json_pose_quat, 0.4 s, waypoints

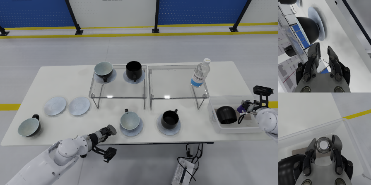R 557 -564 80, 77 -21 -61, -28 -96 -2, 46. L 425 182 44, 55 -61 -57, -29 51 -81, 22. Camera 157 31 780, 57 1 -82, -1 -100 -2
{"right": {"position": [0.557, -0.564, 0.080], "rotation": [0.054, 0.887, -0.129, 0.440], "gripper": 0.046}, "left": {"position": [0.425, 0.182, 0.044], "rotation": [0.192, -0.264, 0.847, -0.421], "gripper": 0.022}}

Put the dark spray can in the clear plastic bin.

{"right": {"position": [0.555, -0.564, 0.072], "rotation": [0.055, 0.889, -0.129, 0.436], "gripper": 0.070}}
